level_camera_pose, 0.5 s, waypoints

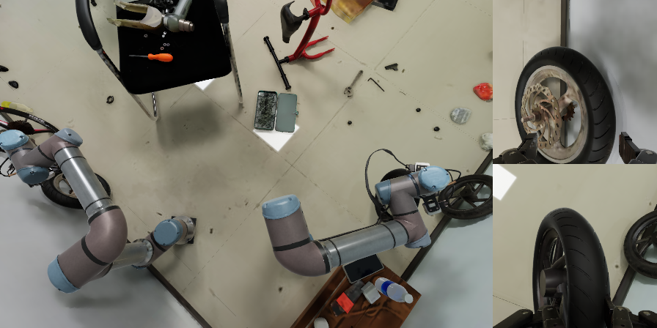R 650 1007 87, 36 93 -8, 91 -37 -18, 45. L -908 1009 158, -27 91 -30, -60 -41 -69, 88. Camera 1334, -4 98 21, 100 4 0
R662752272536593492591463482045 L273752289473591470440459431088

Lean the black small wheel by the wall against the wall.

R696760229530593479576464446017 L273752289473591469439459432088
